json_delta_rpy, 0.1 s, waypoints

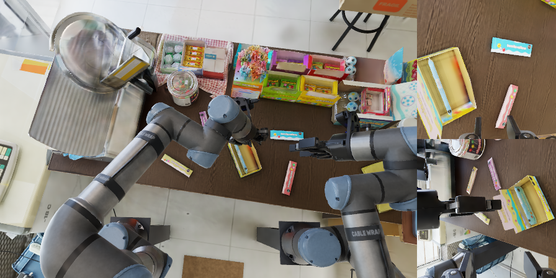R 286 -247 340, 9 70 -70, -8 -70 -71, 59. L 342 -134 221, -3 -40 -92, 9 -91 40, 31. Camera 66 6 1203, 28 2 -96, 3 -100 -1

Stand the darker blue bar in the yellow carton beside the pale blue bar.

{"right": {"position": {"x": 0.0, "y": 0.1, "z": -0.3}, "grip": 0.67}, "left": {"position": {"x": 0.1, "y": -4.0, "z": 32.4}, "rotation": {"roll": -14.3, "pitch": -3.2, "yaw": -6.3}}}
